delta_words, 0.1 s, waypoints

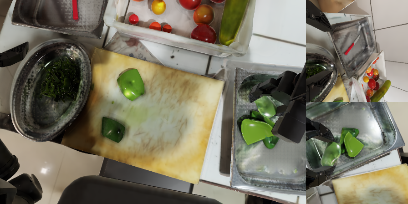R 306 680 125, -5 100 -3, -86 -3 50, 66. L -367 636 317, 50 58 65, 80 -1 -60, 103. Camera 770, 0 98 19, 100 0 0

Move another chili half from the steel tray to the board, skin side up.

R left 38 up 4 away 6 tipaway 2 tipright 3 close 5
